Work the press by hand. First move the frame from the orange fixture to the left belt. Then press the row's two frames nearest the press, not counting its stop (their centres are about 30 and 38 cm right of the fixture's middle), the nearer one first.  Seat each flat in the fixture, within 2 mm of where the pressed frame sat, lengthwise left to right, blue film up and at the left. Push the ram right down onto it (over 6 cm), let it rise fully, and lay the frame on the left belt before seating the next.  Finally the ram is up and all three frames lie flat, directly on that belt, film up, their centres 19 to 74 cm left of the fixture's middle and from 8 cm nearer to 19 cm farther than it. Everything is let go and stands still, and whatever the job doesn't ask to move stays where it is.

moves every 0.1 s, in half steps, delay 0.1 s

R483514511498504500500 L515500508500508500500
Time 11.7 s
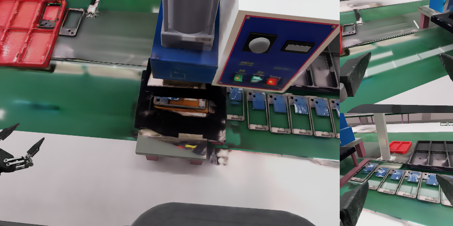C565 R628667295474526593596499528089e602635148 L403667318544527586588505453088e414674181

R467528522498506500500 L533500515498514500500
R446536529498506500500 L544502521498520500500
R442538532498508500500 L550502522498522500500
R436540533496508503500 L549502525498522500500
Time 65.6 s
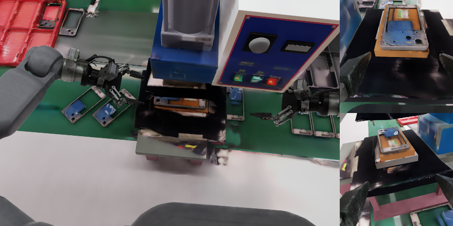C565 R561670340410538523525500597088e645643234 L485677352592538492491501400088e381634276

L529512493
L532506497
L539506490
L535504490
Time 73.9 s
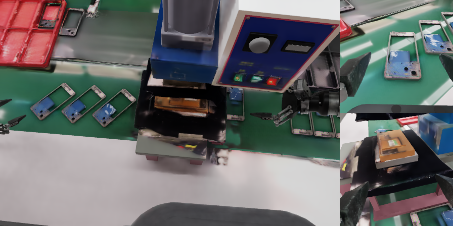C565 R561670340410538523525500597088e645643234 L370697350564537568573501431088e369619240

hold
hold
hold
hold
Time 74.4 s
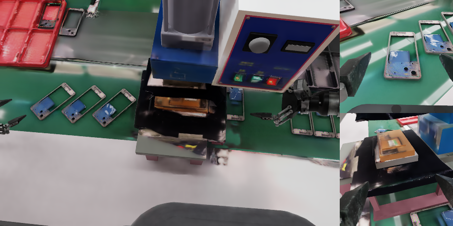C565 R561670340410538523525500597088e645643234 L370697350564537568573501431088e369619240

done
